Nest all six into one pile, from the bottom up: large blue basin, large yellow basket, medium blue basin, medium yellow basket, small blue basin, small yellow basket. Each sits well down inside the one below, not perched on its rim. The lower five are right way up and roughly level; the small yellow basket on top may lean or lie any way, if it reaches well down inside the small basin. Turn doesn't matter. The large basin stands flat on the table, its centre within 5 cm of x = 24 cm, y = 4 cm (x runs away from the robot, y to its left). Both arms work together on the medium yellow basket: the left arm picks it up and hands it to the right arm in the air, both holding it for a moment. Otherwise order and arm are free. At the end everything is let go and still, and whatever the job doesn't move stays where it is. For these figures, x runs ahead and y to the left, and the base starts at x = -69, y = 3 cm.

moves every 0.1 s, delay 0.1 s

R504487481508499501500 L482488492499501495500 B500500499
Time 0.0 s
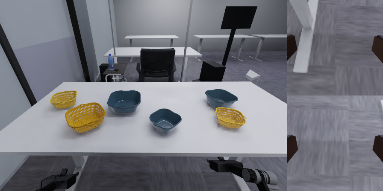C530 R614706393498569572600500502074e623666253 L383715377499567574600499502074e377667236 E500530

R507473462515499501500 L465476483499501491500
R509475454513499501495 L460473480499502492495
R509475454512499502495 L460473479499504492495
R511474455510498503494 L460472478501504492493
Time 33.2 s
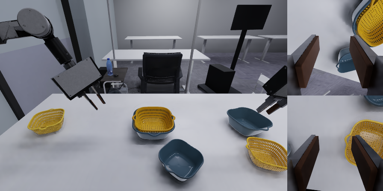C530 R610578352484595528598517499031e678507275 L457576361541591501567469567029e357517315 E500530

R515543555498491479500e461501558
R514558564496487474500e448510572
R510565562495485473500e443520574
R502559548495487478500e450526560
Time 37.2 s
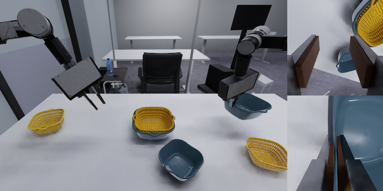C530 R606594386524594522592470526002e643510309 L457576361541591501567469567029e357517315 E500530

hold
R494500501500498500499e498500501
R477500502500491500499e491501505
R454499503499481500499e481502509
R434499503499474500499e472504513
R419500499499469500499e465506514
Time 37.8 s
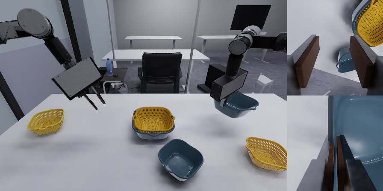C530 R591593388519595526585471544002e637511311 L457576361541591501567469567029e357517315 E500530

R408501493498465500499e460508515
R403501486499463501499e458509514
R402501480500463501499e458510512
R408501475500464501499e458511510
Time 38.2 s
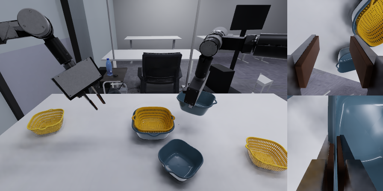C530 R551593384503595531549472582002e620514317 L457576361541591501567469567029e357517315 E500530

R417501471500467501499e462511507
R432500472500473501499e468510505
R449500477500480501499e476507503
R470500486500489501499e486504501
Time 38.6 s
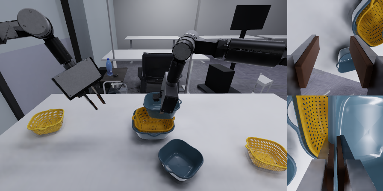C530 R515593372486595528504472596002e605518321 L457576361541591501567469568029e357517315 E500530

R489500495500496501499e495502500
hold
hold
hold
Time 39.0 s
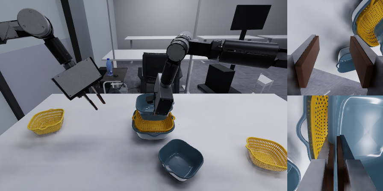C530 R512593371484595528501472596002e602519321 L457576361541591501567469568029e357517315 E500530

hold
R500506500
R501511501501501500499
R502513502
R501513501
R501513501
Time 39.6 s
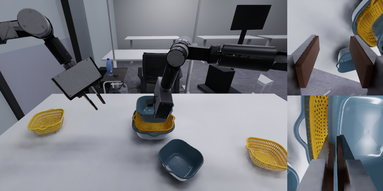C530 R512598371485595529502471596002e603521322 L457576361541591501567469568029e357517315 E500530

R501513501
R500513500
R500513500
R501512500
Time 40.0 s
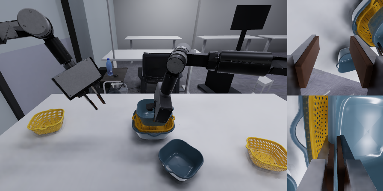C530 R513603371485595529502471596002e603523323 L457576361541591501567469568029e357517315 E500530

R500513500
R500513500
R500513500
R500513500
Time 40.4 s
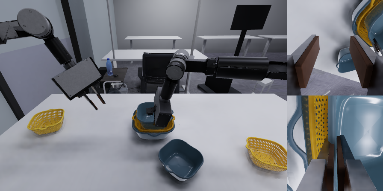C530 R513609371485595529502471596002e603526324 L457576361541591501567469568029e357517315 E500530

R500513499
R501513500
R501512500
R500509500
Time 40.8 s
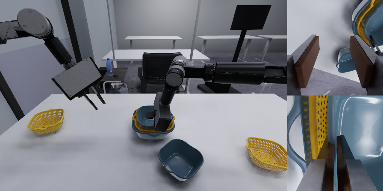C530 R513614371485595529502471596002e603528325 L457576361541591501567469568029e357517315 E500530

R500506500
R500503501500500499514
R500500502500500499508
R500499502500500500504
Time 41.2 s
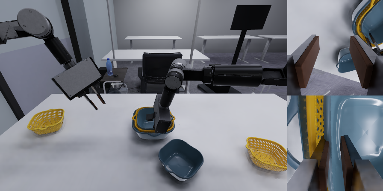C530 R513616372485595529502471596010e602529326 L457576361541591501567469568029e357517315 E500530

R500499502
R500494500
R500489497e503498500
R499478494e504492497
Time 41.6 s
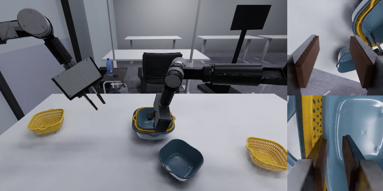C530 R513615372485595529502471596013e603528325 L457576361541591501567469568029e357517315 E500530

R499470491
R512462489501500501517
R524457487501500501517
R534461489
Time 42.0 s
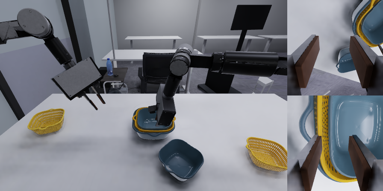C530 R518598366485595529502471596030e610520321 L457576361541591501567469567030e357517315 E500530

R540467491
R543468491
R543468490
R542468490
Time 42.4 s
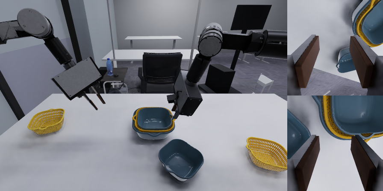C530 R534586362485595529502471596030e625513316 L457576361541591501567469567030e357517315 E500530

R542468491
R524481495
R505495499
hold
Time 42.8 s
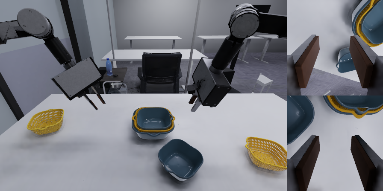C530 R547576359485594529502471596030e637508309 L458576361541591501567469567030e357517315 E500530

hold
hold
L493501504501500500500e495502499
L471505517504501501500e481508496
L443512530508501502500e464516492
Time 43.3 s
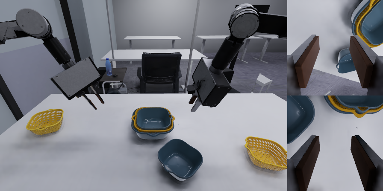C530 R547576359485594529502471596030e637508309 L454576363540591502568468566030e353519314 E500530

L419519537510501503500e449524485
L399526537511502505500e442531479
L386533531511502508500e439536471
L380538521510501509500e441538465
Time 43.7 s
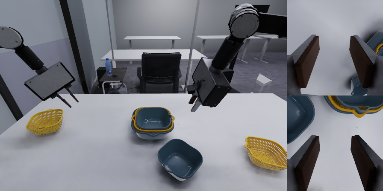C530 R547576359485594529502471596030e637508310 L416585379534593516572463558030e333529307 E500530

L379542509508501510500e444540459
L389542497505501510500e453537459
L408539490503502510500e464531463
L429531487502501508500e474524469
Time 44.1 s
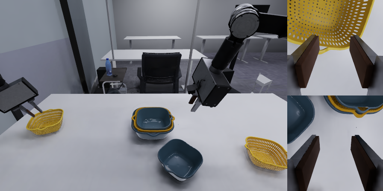C530 R546576359485594529502471596030e637508310 L361605381518595527580470551030e310546290 E500530

L459518490501500504500e485515481
L486506496e496505494
L498501500
hold
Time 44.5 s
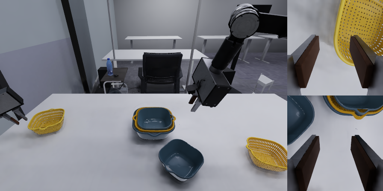C530 R547576359485594529502471596030e637508309 L351609379515595527582473551030e304551284 E500530

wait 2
L502505500
L505510501
L505513501
L505512500
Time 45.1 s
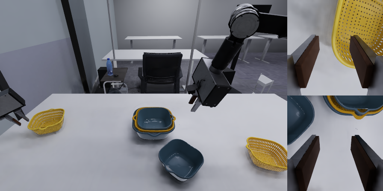C530 R547576359485594529502471596030e637508310 L352612379515595528582472551030e304551284 E500530

L504512501
L502512502
L502512502
L502512503
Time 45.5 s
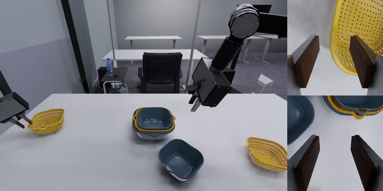C530 R546576359485594529502471596030e637508310 L354617380515595528582472551030e305553285 E500530

L501509502499500500491
L501506501499500500491
L500503501500500500475
L500501500500500500478
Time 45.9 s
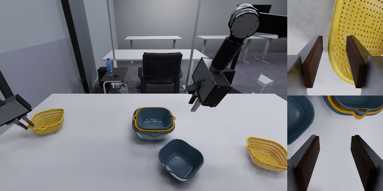C530 R546576359485594529502471596030e637508310 L355620381515595527582473551013e305553286 E500530

hold
hold
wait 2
L500494500
L500488500
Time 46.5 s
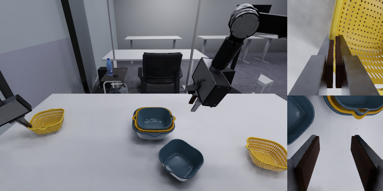C530 R546576359485594529502471596030e637508310 L354620381515595527582473551001e305553286 E500530

L502478501
L504471501
L509470501
L513472500
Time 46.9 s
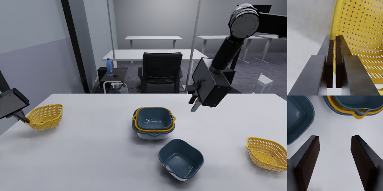C530 R546576359485594529502471596030e637508310 L356609381515595527582473551002e307549287 E500530

L517472500
L520473500
L524474500
L527473500
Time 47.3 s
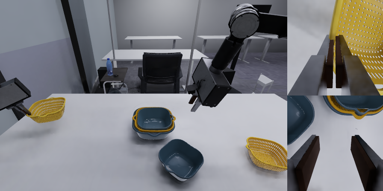C530 R546576359485594529502471596030e637508309 L365597380515595527582473551002e310543290 E500530

L515485500
L503496501
hold
hold
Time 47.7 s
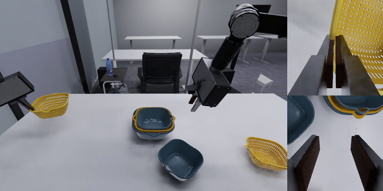C530 R546576359485594529502471596030e637508310 L369593380515595527582473551002e313540292 E500530

hold
L504499502e503498503
L517496508500501501499e511493511
L535491516501502501499e523488523
L553489522501504501499e535484532
L569489524501505501499e547481538
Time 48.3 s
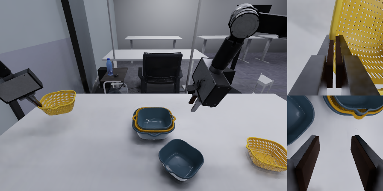C530 R546576359485594529502471596030e637508310 L380591385515595527583473549002e321536299 E500530

L584489523501506501499e558480541
L597491519501507501499e568481541
L605496512500507500499e574485537
L613501503500508500499e581489533
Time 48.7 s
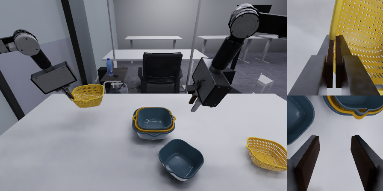C530 R547576359485594529502471596030e637508309 L424586395517595527588473540002e351528317 E500530

L614505494500508500499e583493526
L612509485499508499499e583497519
L602512478498508499499e576501512
L590514475498507500499e569504506
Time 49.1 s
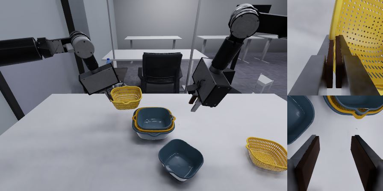C530 R547576359485594529502471596030e637508309 L471589389521595524591472529002e383525325 E500530

L575514474499505500499e557505502
L553511478499504499499e539505499
L530506487e522503499
L510502496e509501499
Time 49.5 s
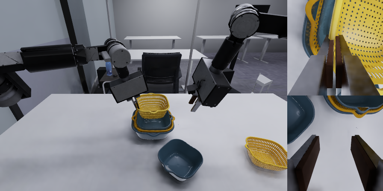C530 R547576359485594529502471596030e637508309 L494593381523595521593472525001e402527326 E500530

L502501499
hold
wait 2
R499500502499502500500e498500501
R498500505498506502500e495501503
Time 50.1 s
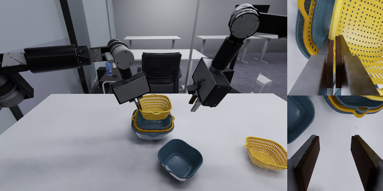C530 R546576359485595529503471596030e636509310 L495594380523595521593472525001e404527326 E500530

R495500509497511504500e494503505
R493501514495517505500e490505507
R492502517494521507500e487507509
R491503520493524508500e487509510
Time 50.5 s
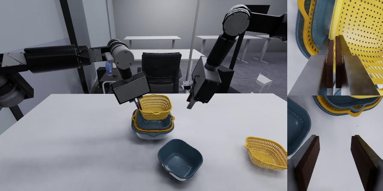C530 R544576364484595527525478594030e633510312 L495594380523595521593472525001e404527326 E500530

R490503523492527508500e484510511
R489504524492530509500e482511511
R489505523491530509500e483511511
R489507523490531509500e481512511
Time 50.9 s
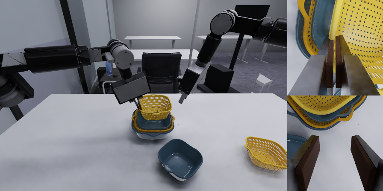C530 R540577374482596523565494576030e626514317 L496594380523595521593472525002e404527326 E500530

R490508523491531509500e482512510
R492508522491530508500e482513509
R493508519491528507500e483512509
R493508517491525506500e483511508
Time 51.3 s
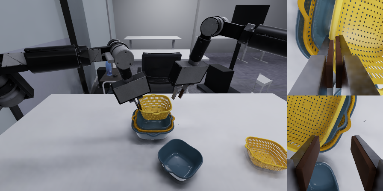C530 R536581385478596518594515531030e618520321 L496594380523595521593472525002e404527326 E500530

R495507514492521505500e486510506
R496506511494518504500e490508505
R497505508496513503500e492506503
R498503505498507502500e496504502
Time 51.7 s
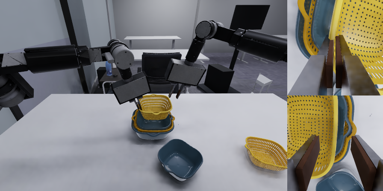C530 R535583390477596515597523505030e613523323 L496594380523595521593472525002e404527326 E500530

R499501502e498502501
hold
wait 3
R499505499
R498510498
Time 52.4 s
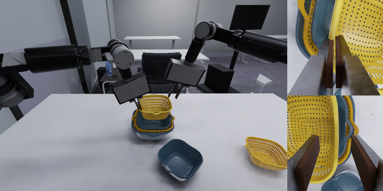C530 R534584390476596515597524501030e613524324 L496594380523595521593472525002e404527326 E500530

R498511498
R498510498
R499510499
R499511500
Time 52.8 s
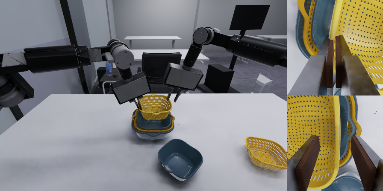C530 R533588390476596515597524501030e613526324 L496594380523595521593472525002e404527326 E500530

R498511501
R497511501
R498508501500501500490
R499505501500501500490
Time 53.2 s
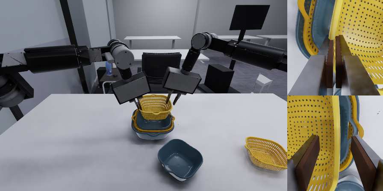C530 R532593390476596515597524500025e614528325 L496594380523595521593472525002e404527326 E500530

R500503500500500500476
R500501500500500500478
hold
hold
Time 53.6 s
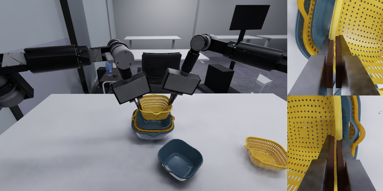C530 R531593390476596515597524500002e613528325 L496594380523595521593472525002e404527326 E500530

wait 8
L500500500500500500515
L500500500500500500515
L500500500500500500507
hold
hold
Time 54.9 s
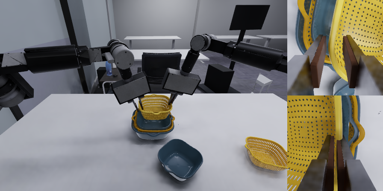C530 R532593390476596515597524500002e614528326 L496594380523595521593472525016e404527326 E500530

hold
R499506500 L498494500
R498511500500499501499 L497489499
R497513500 L497487499500500500506
R497513501 L496487500500500500506
R499513501 L496487500500501500506
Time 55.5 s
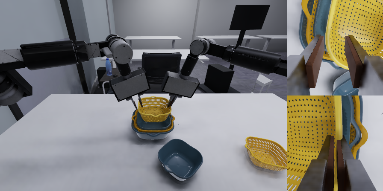C530 R531598391475596515597525500002e614531327 L494589380523595521593472525021e403525325 E500530

R499512500 L497487499500501500505
R500512500 L494488498500500500506
R500513500 L491489498
R500513499 L489494498
